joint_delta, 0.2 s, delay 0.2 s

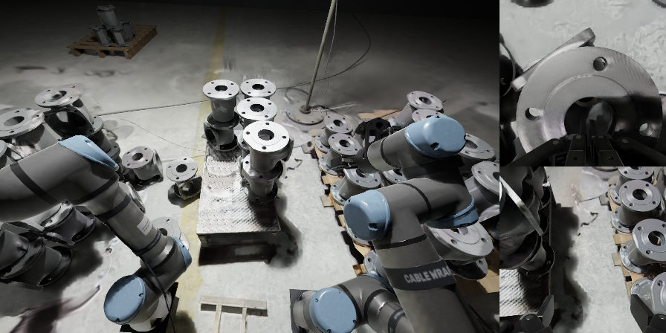R joints -71 -52 -111 -78 82 16, 369 -356 626, 48 2 -88, 2 -100 -2, 87. L joints -37 -117 -104 -48 90 136, 458 697 214, 0 0 -100, -99 -12 0, 7. Camera -52 -43 1112, 64 1 -77, 5 -100 3

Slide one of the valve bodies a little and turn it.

L498488494515504561501
